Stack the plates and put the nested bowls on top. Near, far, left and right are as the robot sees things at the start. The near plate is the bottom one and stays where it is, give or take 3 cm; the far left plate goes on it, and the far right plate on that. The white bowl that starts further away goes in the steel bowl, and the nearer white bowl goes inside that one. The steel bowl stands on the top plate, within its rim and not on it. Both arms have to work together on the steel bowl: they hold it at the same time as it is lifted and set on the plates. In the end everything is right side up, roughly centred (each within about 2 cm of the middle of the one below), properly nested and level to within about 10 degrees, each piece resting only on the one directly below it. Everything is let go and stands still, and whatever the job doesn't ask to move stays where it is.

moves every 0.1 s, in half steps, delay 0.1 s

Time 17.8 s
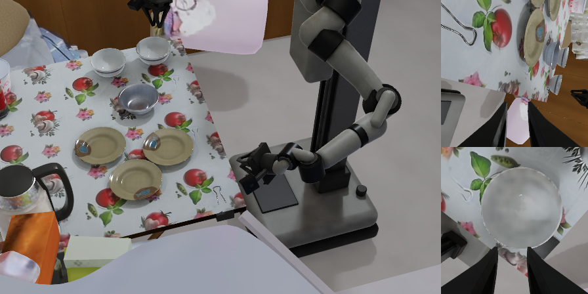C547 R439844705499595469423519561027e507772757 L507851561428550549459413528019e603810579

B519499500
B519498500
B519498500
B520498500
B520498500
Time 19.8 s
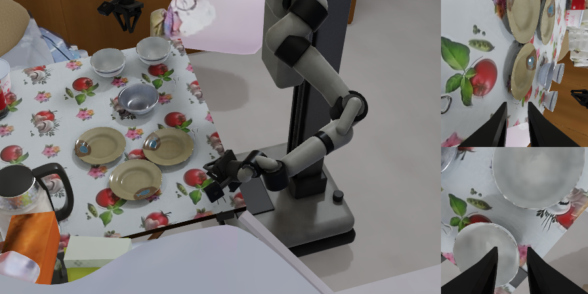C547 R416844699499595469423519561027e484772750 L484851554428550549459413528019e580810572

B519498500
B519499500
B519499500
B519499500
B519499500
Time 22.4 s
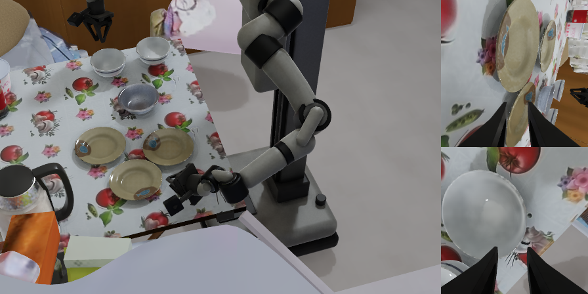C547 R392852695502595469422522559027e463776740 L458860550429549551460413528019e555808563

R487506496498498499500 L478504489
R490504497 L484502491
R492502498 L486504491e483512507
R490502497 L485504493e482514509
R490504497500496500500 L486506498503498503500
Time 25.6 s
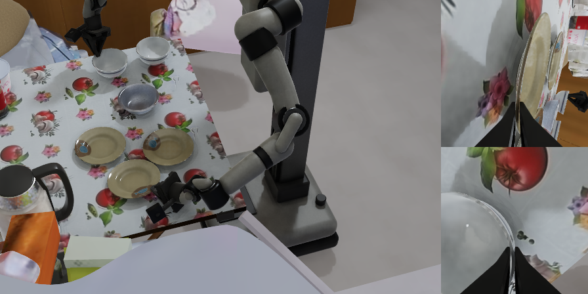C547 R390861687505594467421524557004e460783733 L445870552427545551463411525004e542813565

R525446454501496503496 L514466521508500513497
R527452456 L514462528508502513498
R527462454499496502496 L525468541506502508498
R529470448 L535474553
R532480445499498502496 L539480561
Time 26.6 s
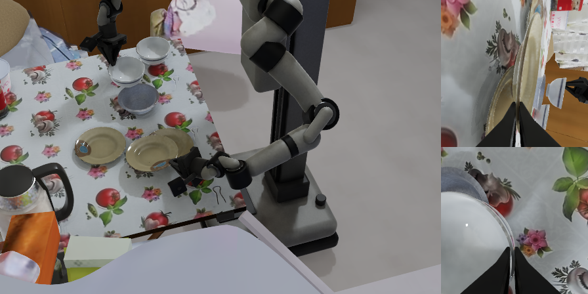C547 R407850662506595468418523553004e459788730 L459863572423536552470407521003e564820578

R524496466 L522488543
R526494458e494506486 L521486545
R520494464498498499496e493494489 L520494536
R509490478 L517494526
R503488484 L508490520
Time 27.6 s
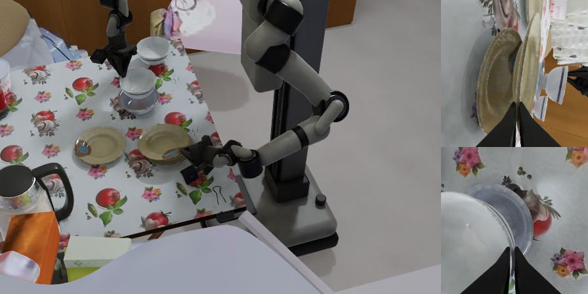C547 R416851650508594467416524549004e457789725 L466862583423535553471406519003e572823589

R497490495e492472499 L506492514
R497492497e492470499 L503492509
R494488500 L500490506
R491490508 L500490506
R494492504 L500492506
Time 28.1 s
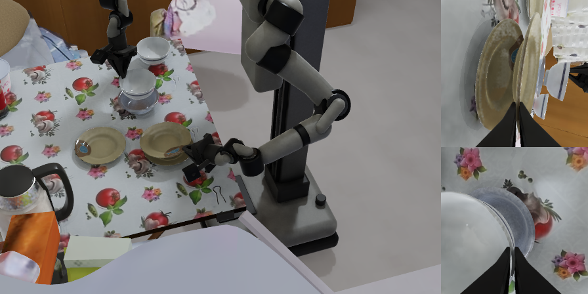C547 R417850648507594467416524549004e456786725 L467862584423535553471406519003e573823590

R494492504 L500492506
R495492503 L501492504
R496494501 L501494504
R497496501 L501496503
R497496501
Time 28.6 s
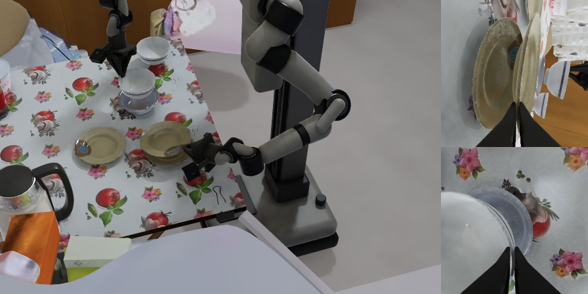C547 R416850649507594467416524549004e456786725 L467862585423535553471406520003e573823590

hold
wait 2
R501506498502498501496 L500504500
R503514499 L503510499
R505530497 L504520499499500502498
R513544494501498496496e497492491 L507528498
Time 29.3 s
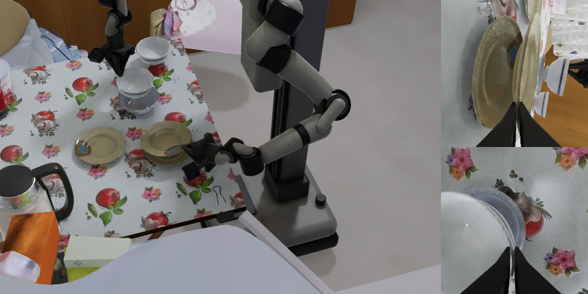C547 R414851650505595468416521550004e456786725 L467863585423535554472406521003e573823591

R513550492e495494490 L504526499e491512516
R511542493 L501518498e488512517
R500522487 L496508499
R509520490 L495500496
R511514493
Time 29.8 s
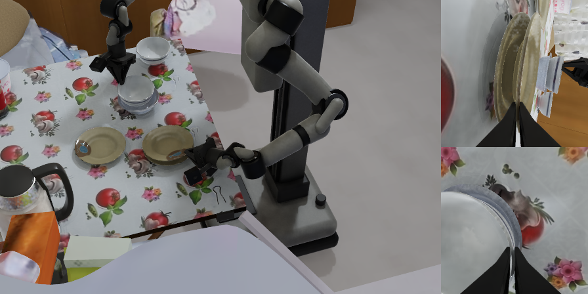C547 R414859650505595469416521550004e456786724 L468867585423535554472406521003e572825593

R513512494
R513510492 L501502498502498501514e492508512
R513508492e497490497 L501502498502498501511e491510514
R511508493e497488497 L499500497499498497508
R508504494 L499498496494500492500
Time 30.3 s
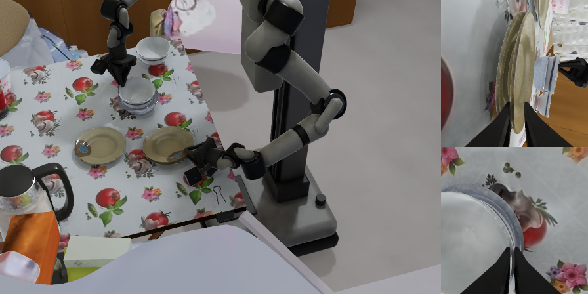C547 R416862650507595469416522550004e456786724 L468868586423534554472406519013e571826595

R499496496499500502514 L499498497488500484500
R499496496500500500510 L498496499483500480500
R497488501500500500508 L496496499481500475500
R501482504 L499498502478500470500
R501472521 L509496499478502470500e529372352
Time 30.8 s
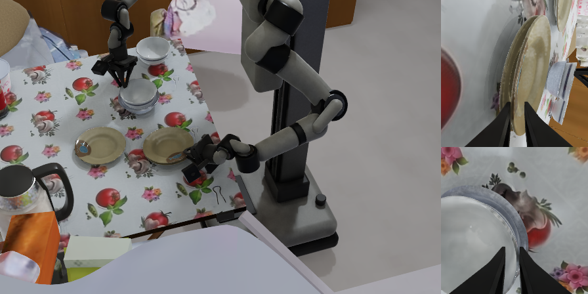C547 R416861649507595469416522549013e456784724 L467868584429552548457414529013e571822590

R502466534 L523502499479506468500e505352348
R499470561502504501514 L528500497483506474500e492384407
R505480577503506499514 L528492498489508482500
R506488559503504499509 L523490499497502491500
R512498561 L492482491501500498500
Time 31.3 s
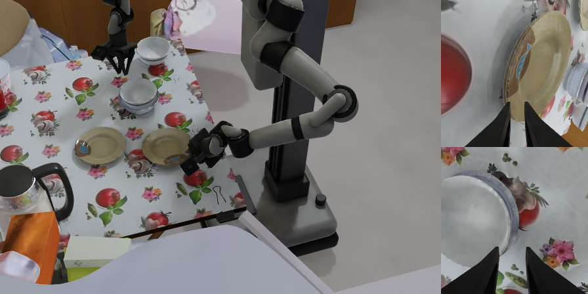C547 R415853658505594468416522550026e458776731 L471866583441569542444428541013e572798566

R517502564501502498500 L471482486503500503500
R520510576503504497500 L467480485503502505500
R520512580505506497500 L449480488504504508508
R522510574 L436488496506504508507
R521510576503504497500 L424484488503504509505e426468455
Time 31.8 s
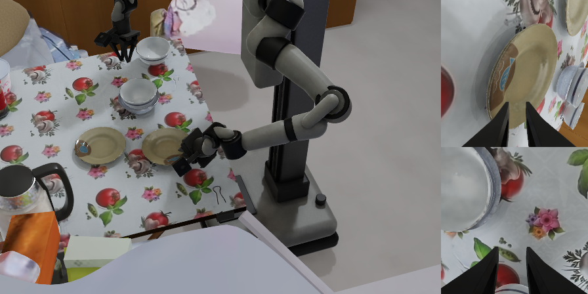C547 R416852671504594467417521552026e464767740 L464864582440565546446424537017e566796562

R520510580503504497500 L416478481500504513500
R521508578503504497500 L413480482502504513500
R521508578504504495500 L411478488506504515500e432522501
R521508576503504497500 L411482496506506515500e430526507
R521508576 L413486497506506513500
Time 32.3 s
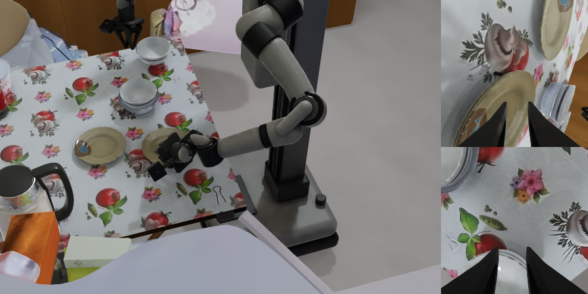C547 R418851687503594467418521554026e471758747 L446863579437559551453419536019e549795557

R523508577503504497500 L415486502508506513500
R519508552504504495500 L447490508506504508500
R518508542 L457494509504504506500e458504507
R517508539 L458500507504506506500e451502507
R517508545 L455498504504504506500
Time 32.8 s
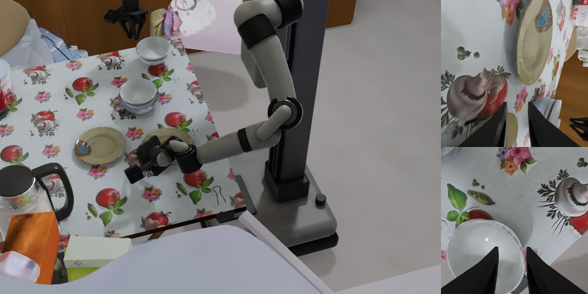C547 R420851699503594467419522555026e476752750 L432863578435552555460415534019e536800559

R516506541501504496500 L458490507504504506500
R516508535 L469494513503506505500
R516508528 L479500512
R515508524 L482500511504504501500
R514508523 L484500512
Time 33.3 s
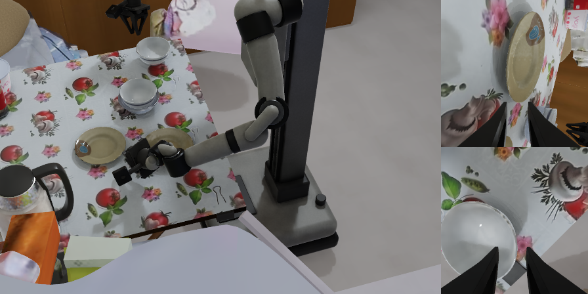C547 R421851705503594466420522556026e478749751 L424863577434549557464413533019e528802561

R513508525 L482500511503502503500
R515508526 L483498513
R515508524 L484500512
R514508521 L488498511
R514508515 L494496511
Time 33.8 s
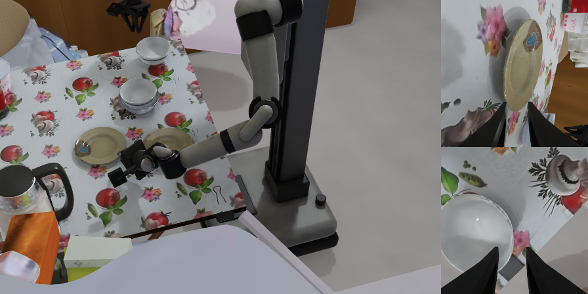C547 R422851708503594466420522556026e479748751 L420863577433547557465412532019e524802563

R513508513 L501500511
R513508513 L501502511
R513508511 L503502511
R513508513 L501500511
R508504509 L499500508
R503500505 L500500506
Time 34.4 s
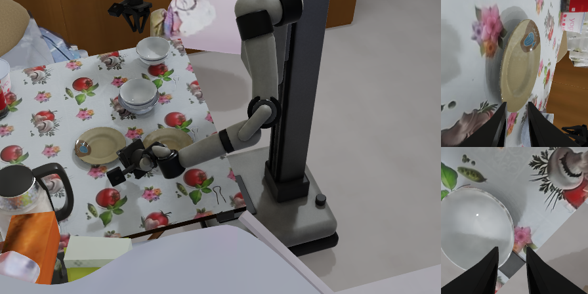C547 R423852709504594467420523556026e479748751 L420863578434547558465412532019e523802563

hold
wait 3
R503508499499502502500 L499506504
R503516497 L496512507500502500500
R506532494 L489526513
R504542487 L482530517
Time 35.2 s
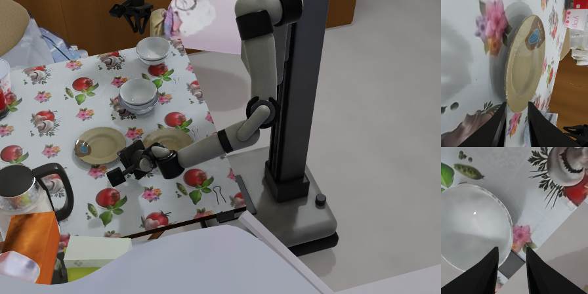C547 R424855710503595468421522557026e479748751 L420866579435548559465412532019e522803564

R505544478500502500500 L478524522
R507540479 L476518524502502501500
R502524486 L476506517
R501512490 L477496514
R498504493 L485494508
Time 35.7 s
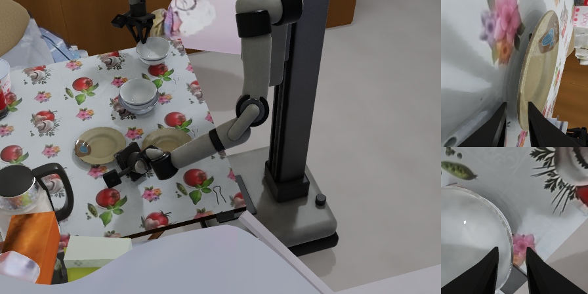C547 R425863707503595468422522558026e477754751 L416872584436548560465412532019e516805568

R499502496 L492498504
R499500497500500500473 L496498501
R499500497500500500473 L496496499
R499498497499500502486 L496494499501498503481
R497496495 L496494499501498503481
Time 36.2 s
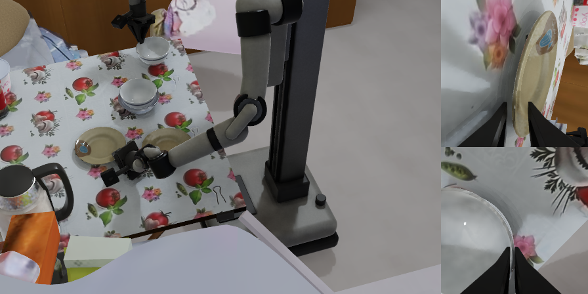C547 R425863707503595468422522558004e477755751 L415872585436548560465412532013e514806569

R497482489 L497490497503498505493
R497468484 L497486497506500508500
R495446463498498499496 L501468498511500512500
R484426451 L508456496512498514500
R480418433499496502496 L531448495511498512498
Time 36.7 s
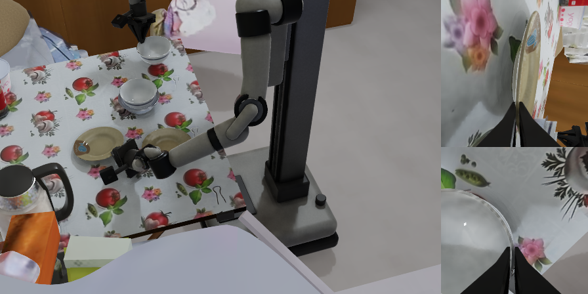C547 R426858703504594468422523558004e476753750 L414868586433540562471408528002e516805568

R477418421499494504496 L547444496508500509498
R473436414496494505496 L564468489
R476454417497494503496 L574488486
R483470429 L573500490
R482476425497496503496 L573502494e573492490
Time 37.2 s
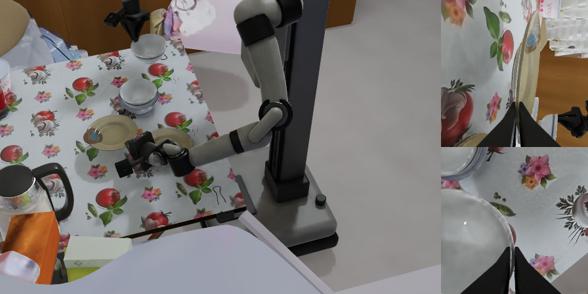C547 R423846687506595469420523555004e472754747 L427859586432533565476406523002e533804562

R478482426497496503496 L572500491e573488490
R481484422497496503496 L575500497
R482484419497496503496 L578504500
R480484418497496503496 L578500498
R479484420496496501496 L574500498
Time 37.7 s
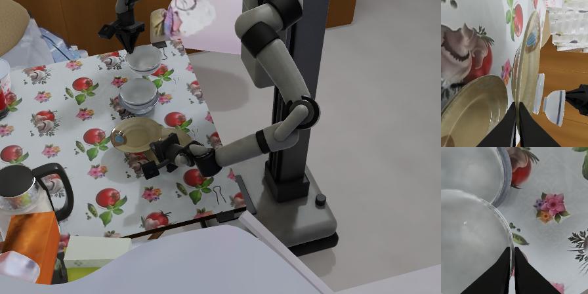C547 R420845670506595469418522553004e464763740 L445859585431534564476406524002e549799559

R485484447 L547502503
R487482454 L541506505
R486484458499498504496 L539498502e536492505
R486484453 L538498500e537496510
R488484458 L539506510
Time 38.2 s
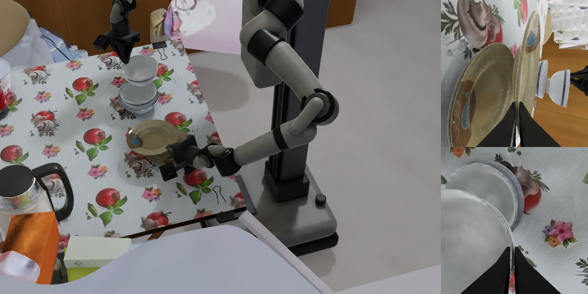C547 R418845659506595469417522551004e458769733 L456859582430535563476406525002e559793558

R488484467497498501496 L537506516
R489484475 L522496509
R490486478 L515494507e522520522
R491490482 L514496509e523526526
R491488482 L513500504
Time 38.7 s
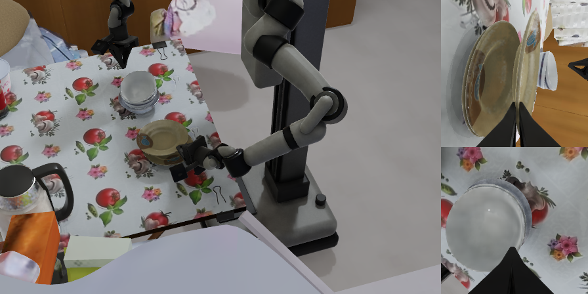C547 R418845653507595468416523550000e456772728 L463860583431534564476406524002e564795561

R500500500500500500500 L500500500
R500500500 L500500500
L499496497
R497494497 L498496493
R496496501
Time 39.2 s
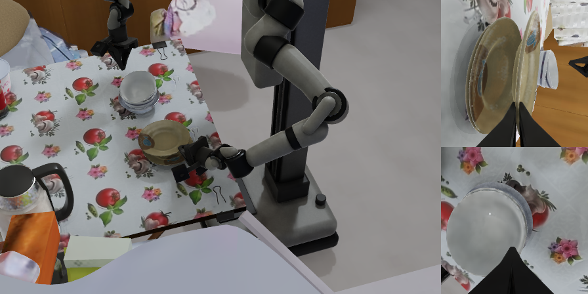C547 R417845651507595469416522550000e455772727 L464861584431534564475406524002e566797562

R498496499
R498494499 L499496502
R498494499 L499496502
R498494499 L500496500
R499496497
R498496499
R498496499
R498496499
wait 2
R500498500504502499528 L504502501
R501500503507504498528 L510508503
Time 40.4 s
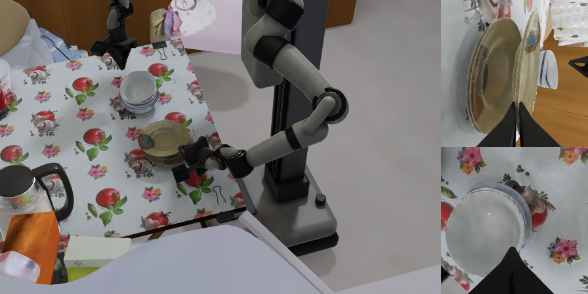C547 R417845652507595469417522550003e455772727 L464861583431534564476406523002e566797563

R501502503512510495522 L512516502
R501502504517514493505 L515522501e509520518
R499502504521516494500e479468460 L507520498e506522519
R499502504523518493500e473412441 L500514500
R496502505525516495500 L493502496
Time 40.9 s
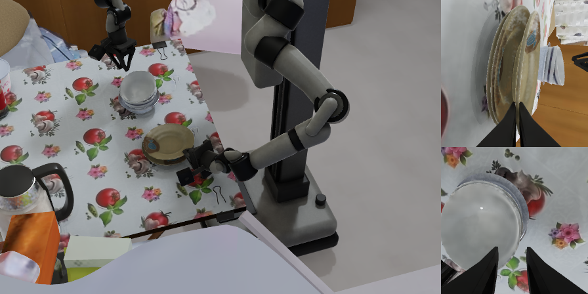C547 R419848654511598481425521563027e452770721 L467866584432534564475406523002e567800565

R483494501521514500500 L493498496
R487506494515510501500 L497498497
R499526496511506499500e493480449
R507540498507504498500e495496463 L499498497498498499514
R509540497 L498498499498498499511
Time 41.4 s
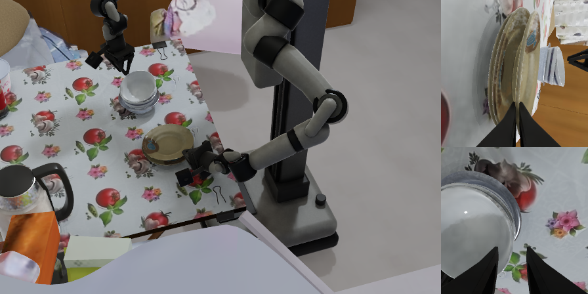C547 R417852655512599494433513573027e449757707 L467866584431534564475406523003e567800565

R504526493 L499498497497498497509
R507520498 L499498502496500494500
R507516504e500482479 L497498501487500487500
R505510504e502472475 L498498499481500481500e505508510
R498496499 L498496499478500478500e505510510
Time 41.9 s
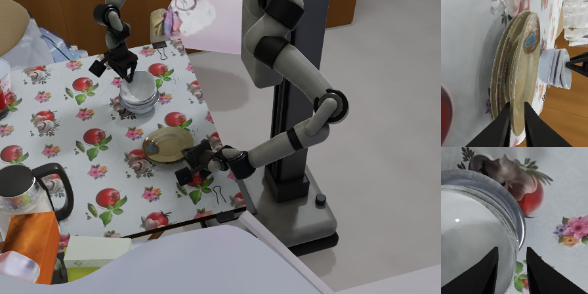C547 R420859655514599495433514573027e448758703 L467867583433543561469410529012e567800565

R490488491 L503498505477500474500
R498496499499500502473 L506494500477502474500
R500498500500500500473e503474478 L508492490478500478500
R501496503502500501486e504468474 L512488483482500484500
R498488499 L518482485487502487500
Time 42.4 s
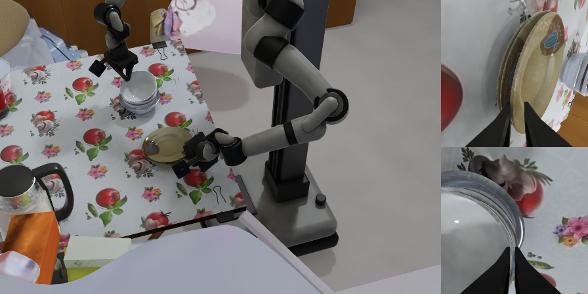C547 R419858654513599494433513573004e449754700 L468866582444566551452425545012e567799564

R499476497 L508484509494508492500
R497464501 L491484535499514496500
R497460501497498501496e510454495 L471486551501516498500e447448449
R494464506495496503496e511452497 L453484548499516502500e427436440
R491466503494496504496 L452484545499518504500
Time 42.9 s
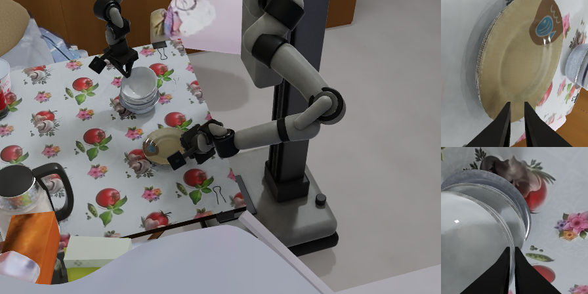C547 R420853653513599494431514572004e450748699 L466864589452569554452428549012e562795560

R491470495490492505496 L443480538496516507500
R489478501487490506496 L439484539498512508500e446524506
R489480503486490506496 L445486552501514504500e439512501
R490480499483490507496 L445486545499514504500
R488480498483490507496 L438482541498514506500
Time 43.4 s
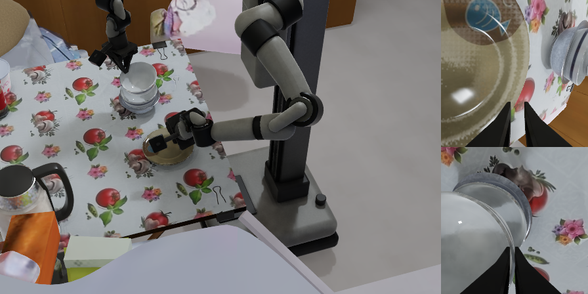C547 R419848652510598485425518564004e452742702 L455863604459566562461425554012e547795557

R489482501485488508496 L445488547499514504500e429500504
R492488504492494504496 L467492529499510502500e450486499
R495488503493494502496 L465488518499508504500
R497490503491494503496 L465494516497506503500
R495490503490494505496 L475496532500508500500e460496506
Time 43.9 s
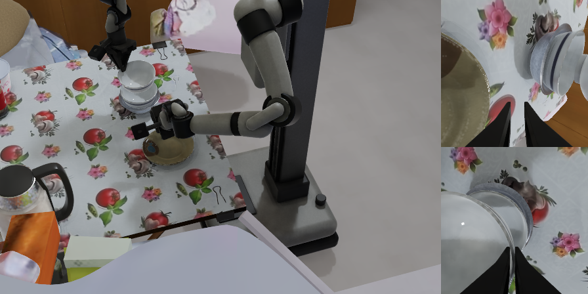C547 R417845650508597475419521555004e453740706 L445861613462565566468424557012e533796558

R496492507493496502496 L483498528500508500500e460484500
R498494508496496501496 L477494512
R496494505 L474490502497502503500
R498494506497498501496 L487498508e475480498
R498494506496498501496 L494504506e474472496
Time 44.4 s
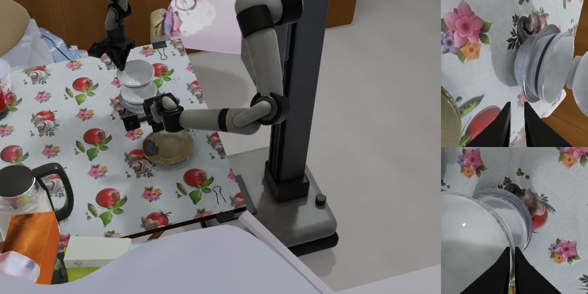C547 R416844649507595471417522551004e454739708 L441860619466564569472423557012e526795559

R498494506496498501496 L484496503499502502500
R498496508497498501496 L477492499
R498496506497496501496 L487496508e475480500
R500496506 L496500505e477468495
R500496506 L491494495
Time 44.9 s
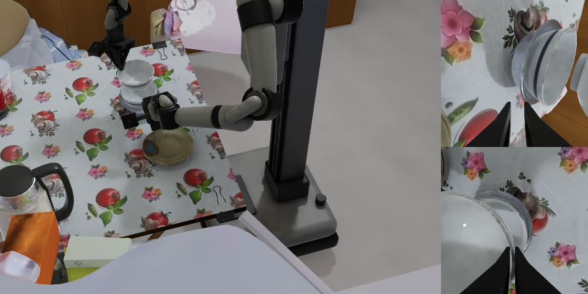C547 R416843649507594468416523549004e454739709 L440861623469564570473423558012e521792559

R500496506 L485490489
R500498506 L496498494
R501498504 L499500496
R499498502 L499502496
L499500496
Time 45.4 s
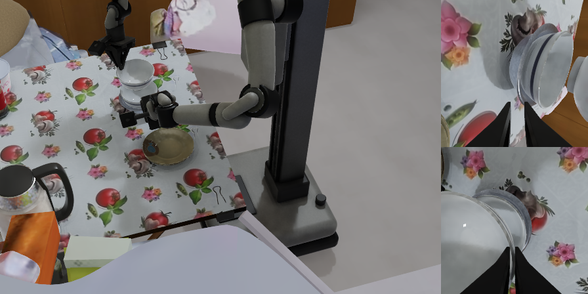C547 R416843650507595468415522548004e455738709 L438860622468564570474423558012e519789559

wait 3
R503508499
R507518498
R511542499
R513564500500500500496
R512570502
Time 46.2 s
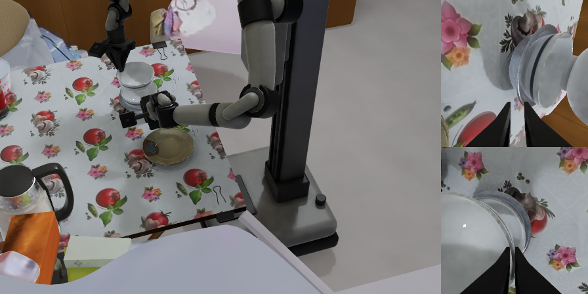C547 R416847649506594467416523549004e454740709 L438860622467564570473423558012e519789559

R509562499
R503542497
R501526496
R501514496
R501508498
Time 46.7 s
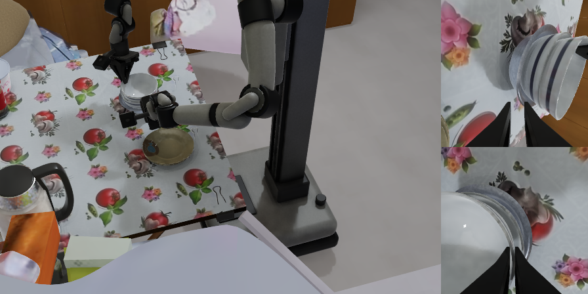C547 R417858650507594467416523549004e452747707 L438860622467564570473423558012e519789559

R501504498
R501502496
R501502498500500500514e498508506
R503502499500500500510e498508506
R502494501500500500508
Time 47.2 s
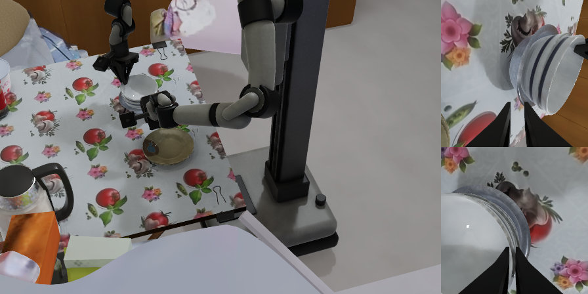C547 R417859649506594467415523548010e452748707 L438860622467564570473423558012e519789559

R500488506
R500472513499502497500
R498458518499504496500
R496458526495510490500
R498468527490516484500
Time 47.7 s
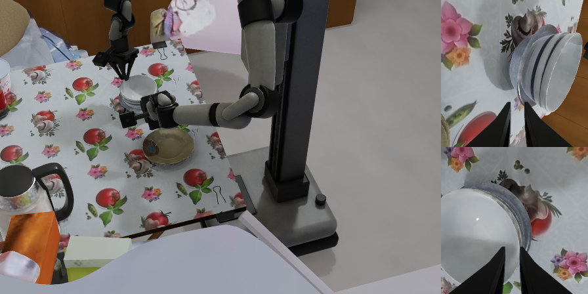C547 R417854651508594466417525549014e453746710 L438860622467564570473423558012e519789559

R499484529486522477500
R500492527485524474500
R500496527485526474500
R507500530484526472500
R506500527484526472500
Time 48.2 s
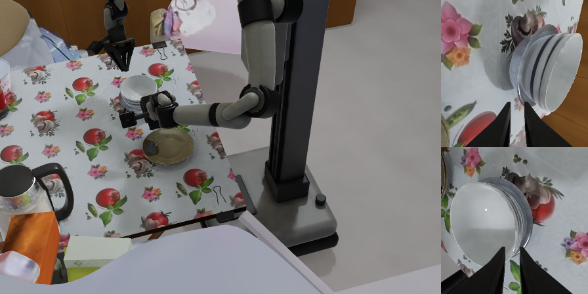C547 R418851657519586453434547558014e454746715 L438860622467564570473423558012e519789559

R503502528484526472500
R503512528484526472500
R503524528484526472500
R505518518491516482500
R506518513494512487500
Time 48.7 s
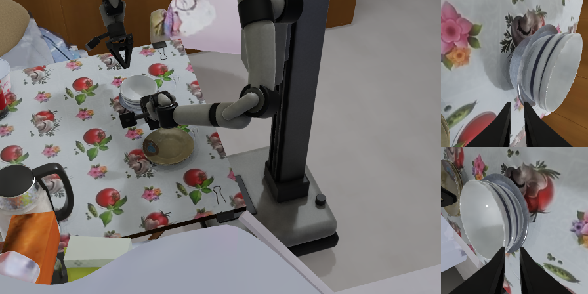C547 R418854663525574438459567562014e454752719 L438860622467564570473423558012e519789559

R504516508494510487500
R499516508493510489500
R507518511495508488500e499526510
R506512502495506490500
R503508503496506494500
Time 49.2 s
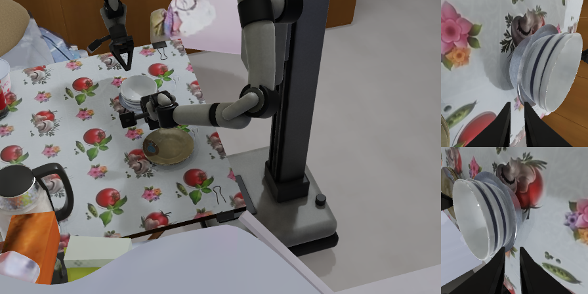C547 R419858665526568432470573561014e454757720 L438860622467564570473423558012e519789559

R505512512498506493500
R503510511496506492500
R499510508496506492500
R501506503497504495500
hold
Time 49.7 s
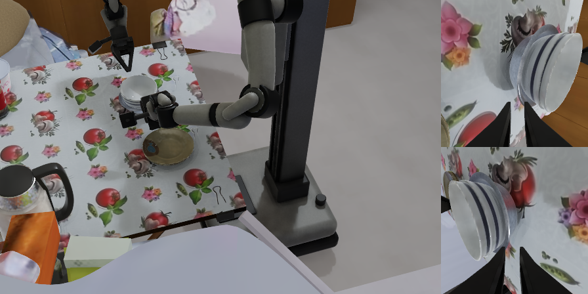C547 R419860667526565429476576561014e454760720 L438860622467564570473423558012e519789559

R504498495
R501496496
R501496496
hold
hold
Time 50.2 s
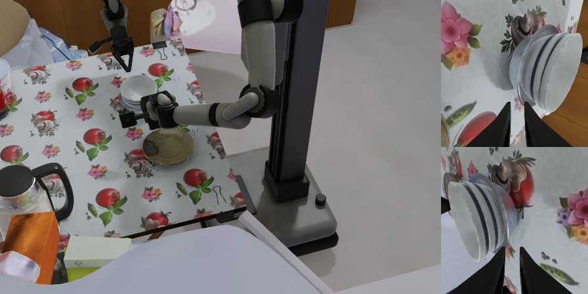C547 R419860667526565429477576561014e454760720 L438860622467564570473423558012e519789559

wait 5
R503504497 L498504506502502501500
R505508491496500499500 L497510510
R511516480492500498500 L493518521507502504500
R514524471490498497500 L491520535511504506500e479506514
R515522467492498498500 L493522536510504503500e474504517
